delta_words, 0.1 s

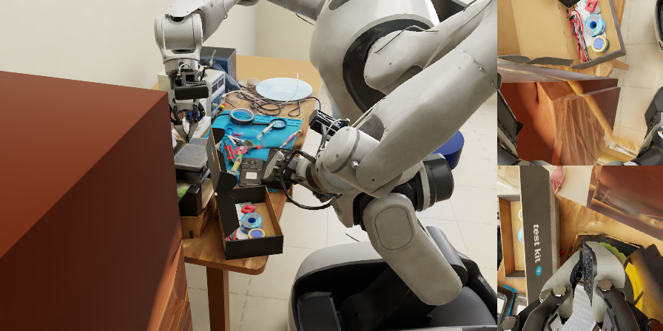R -136 512 896, 9 82 -57, -99 -1 -17, 0. L 92 525 747, -32 64 70, 87 50 -6, 120. Camera 786, 0 54 84, 100 0 0

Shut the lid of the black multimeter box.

R left 6 down 31 near 4 tipaway 0 L right 0 tipaway 0 open 1
